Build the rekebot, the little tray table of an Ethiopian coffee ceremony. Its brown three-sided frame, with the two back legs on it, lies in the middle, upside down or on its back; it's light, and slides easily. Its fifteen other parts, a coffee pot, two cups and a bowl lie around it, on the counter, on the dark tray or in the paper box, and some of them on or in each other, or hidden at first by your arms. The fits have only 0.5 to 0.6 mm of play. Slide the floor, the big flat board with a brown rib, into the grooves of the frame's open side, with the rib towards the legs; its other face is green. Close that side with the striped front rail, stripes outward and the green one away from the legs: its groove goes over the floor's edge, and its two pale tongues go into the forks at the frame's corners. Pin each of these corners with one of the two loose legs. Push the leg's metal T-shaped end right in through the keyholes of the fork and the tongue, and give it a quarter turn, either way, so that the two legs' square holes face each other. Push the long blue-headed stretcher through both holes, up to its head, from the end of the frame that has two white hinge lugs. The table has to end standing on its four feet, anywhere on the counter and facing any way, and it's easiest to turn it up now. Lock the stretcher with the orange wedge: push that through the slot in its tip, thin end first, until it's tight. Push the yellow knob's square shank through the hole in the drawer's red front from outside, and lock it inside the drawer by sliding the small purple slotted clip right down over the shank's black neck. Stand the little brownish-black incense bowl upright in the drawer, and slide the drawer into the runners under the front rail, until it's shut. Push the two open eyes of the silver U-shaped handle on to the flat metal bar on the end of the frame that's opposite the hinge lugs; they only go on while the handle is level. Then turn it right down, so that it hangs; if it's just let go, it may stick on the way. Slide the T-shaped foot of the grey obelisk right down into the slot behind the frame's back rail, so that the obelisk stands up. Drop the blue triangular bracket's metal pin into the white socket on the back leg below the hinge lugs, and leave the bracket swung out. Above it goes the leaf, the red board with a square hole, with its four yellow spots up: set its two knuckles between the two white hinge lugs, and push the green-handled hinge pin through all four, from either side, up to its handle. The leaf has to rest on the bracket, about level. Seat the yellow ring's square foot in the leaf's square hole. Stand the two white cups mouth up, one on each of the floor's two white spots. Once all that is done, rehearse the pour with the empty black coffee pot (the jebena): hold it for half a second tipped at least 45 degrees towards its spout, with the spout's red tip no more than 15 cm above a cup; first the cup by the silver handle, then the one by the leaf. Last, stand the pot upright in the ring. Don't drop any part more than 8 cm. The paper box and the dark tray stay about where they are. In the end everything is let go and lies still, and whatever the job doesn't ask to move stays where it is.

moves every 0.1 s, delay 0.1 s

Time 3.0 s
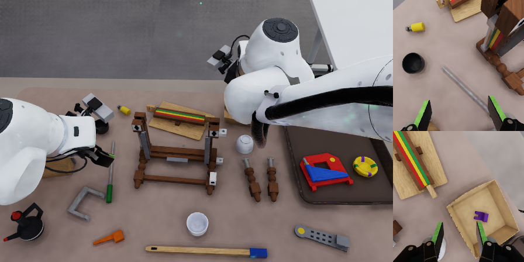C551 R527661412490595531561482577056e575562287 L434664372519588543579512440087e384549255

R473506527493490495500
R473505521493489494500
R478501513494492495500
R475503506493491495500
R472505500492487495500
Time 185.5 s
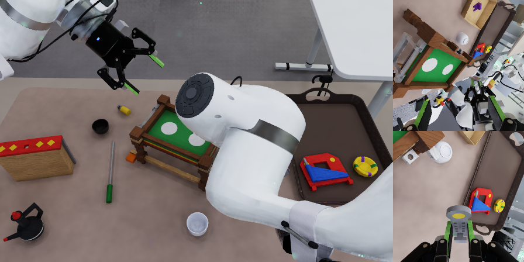C551 R539643356548583528575445535027e584551251 L472622393572564473569439539087e398561295

R483486518512508505490
R486487514508505503490
R486490513508505503490
R483488517513508505490
R476482522515509506490
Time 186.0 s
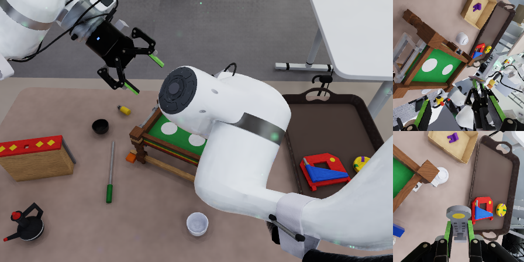C551 R532638363546580538582446516027e581552254 L472622393572564473569439539087e398561295

R477485522514509507490
R477486523514509507490
R477486522514508507490
R477488521514508508490
R478489522514508509490
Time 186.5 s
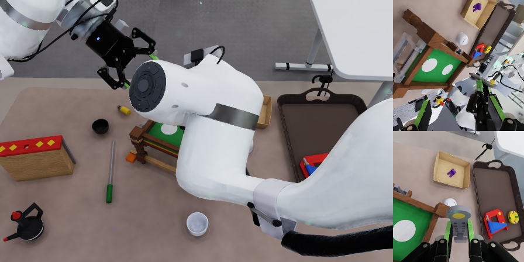C551 R520630375543574552589457488026e576553261 L472622393572564473569439539087e398561295

R478491522514508509490
R476492523514508509490
R476494523514507509490
R477496522514506509490
R487497512508504505490
